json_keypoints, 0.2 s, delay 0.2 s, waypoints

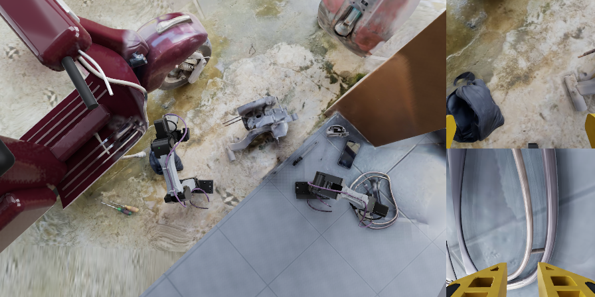R -61 -561 65, 5 -23 -97, -24 94 -23, 18. L 276 383 311, 47 1 -88, 0 -100 -1, 93. Camera 0 6 1558, 15 11 -98, 1 -99 -11
{"right": {"points": [-66.9, -534.1, 182.0, -56.4, -579.5, 69.7, -65.6, -543.5, 60.8]}, "left": {"points": [220.2, 382.3, 416.7, 276.1, 326.6, 310.1, 276.3, 439.6, 311.1]}}

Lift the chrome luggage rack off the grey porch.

{"right": {"points": [-68.9, -534.5, 176.9, -57.4, -579.0, 64.4, -66.9, -542.9, 55.7]}}
